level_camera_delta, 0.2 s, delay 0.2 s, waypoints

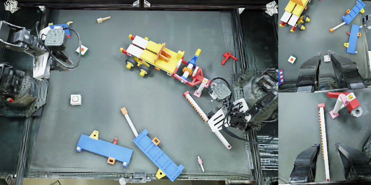R 268 913 270, -28 87 41, 85 2 53, 33. L -213 726 364, 60 80 -1, 0 -1 -100, 15. Camera 993, 0 93 35, 100 0 0

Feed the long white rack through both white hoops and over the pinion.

R500516504505494499499 L499500500500500499499
